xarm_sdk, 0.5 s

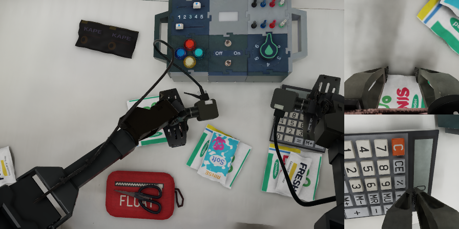R 405 -441 65, 22 -7 -97, 95 -20 23, 0. L 357 -89 13, -2 1 -100, -98 -20 2, 46. Camera 297 -187 860, 9 13 -99, 4 -99 -13
right.set_servo_cartesian([404.6, -441.1, 64.8, 166.9, 1.6, 77.8])
right.set_gripper_position(0)
left.set_servo_cartesian([356.5, -89.5, 13.2, 179.1, 0.6, -78.5])
left.set_gripper_position(584)

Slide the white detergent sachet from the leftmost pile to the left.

right.set_servo_cartesian([404.8, -441.2, 65.0, 166.9, 1.6, 77.8])
left.set_servo_cartesian([342.4, -9.2, 11.2, 178.6, 1.2, -84.7])
left.set_gripper_position(582)
